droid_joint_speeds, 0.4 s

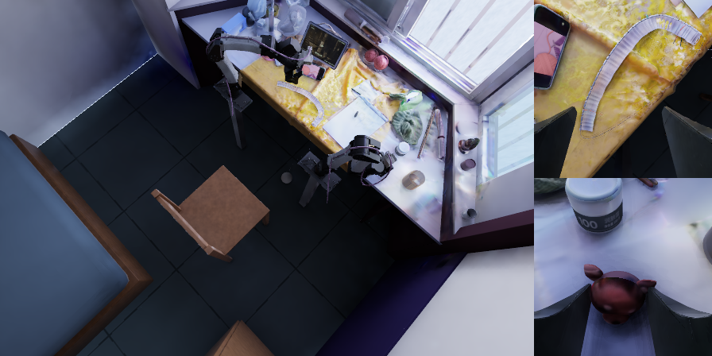R joints -54 110 14 77 -35 -10, 274 -550 20, 92 -29 -27, -31 -95 -1, 54. L joints -49 74 70 -43 0 0, 222 73 223, 45 -52 -73, -76 -65 0, 86. Camera -580 -503 1650, 21 20 -96, 70 -71 0

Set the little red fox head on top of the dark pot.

[0.00, -0.68, 0.05, -0.75, 0.00, 0.00, 0.85, 0.00, 0.00, 0.00, 0.00, 0.00, 0.00, 0.00]
